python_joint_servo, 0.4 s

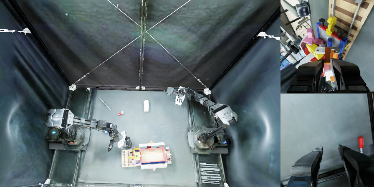R joints -63 2 31 6 48 -47, 301 -296 77, 9 12 -99, 95 -31 5, 29. L joints 5 1 43 87 -32 62, -80 41 131, -47 -67 -57, 72 8 -69, 11. Camera -229 15 1235, 45 -1 -89, 2 -100 2
right.servo_j([-1.095, 0.042, 0.547, 0.096, 0.843, -0.827])
right.gripper.move(0.029)
left.servo_j([0.082, 0.010, 0.743, 1.521, -0.557, 1.080])
left.gripper.move(0.011)

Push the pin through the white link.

right.servo_j([-1.233, 0.146, 0.472, 0.159, 0.822, -1.141])
left.gripper.move(0.000)
